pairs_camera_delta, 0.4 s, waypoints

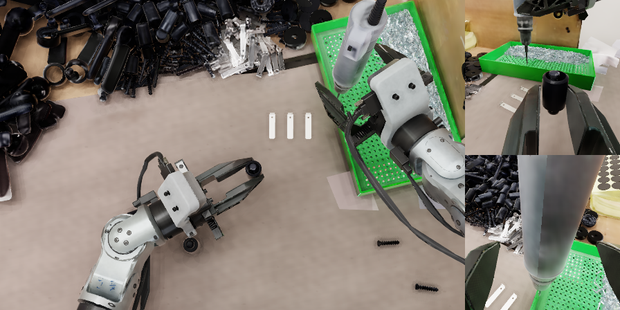R 141 -101 754, -51 -70 50, 83 -55 8, 78. L 23 22 786, 88 -47 6, 47 85 -24, 19. Camera 852, -6 -22 -97

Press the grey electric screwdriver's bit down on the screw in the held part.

R: position x=+0 y=-1 z=-1 rotation rx=+0.1 ry=+0.0 rz=+0.0 grip=-41 | L: position x=+0 y=+0 z=+0 rotation rx=+0.1 ry=+0.1 rz=+0.0 grip=-19
